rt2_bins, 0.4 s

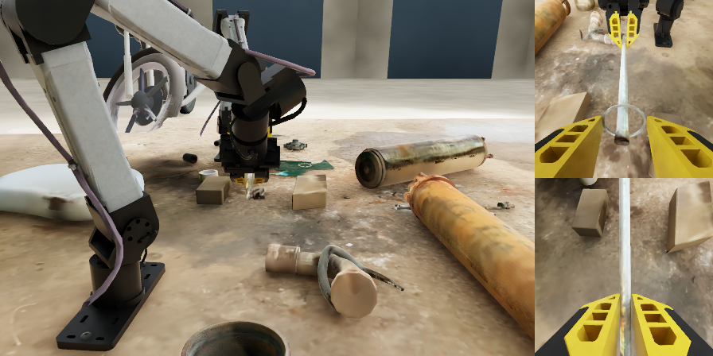R 144 -169 102, -10 64 -77, 99 12 -3, 10. L 120 19 129, 10 -85 -52, -99 -12 1, 46. Camera 251 -934 330, -9 95 -28, 100 10 0

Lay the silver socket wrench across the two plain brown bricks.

0 128 128 128 128 128 128 255 131 101 125 161 133 128 161
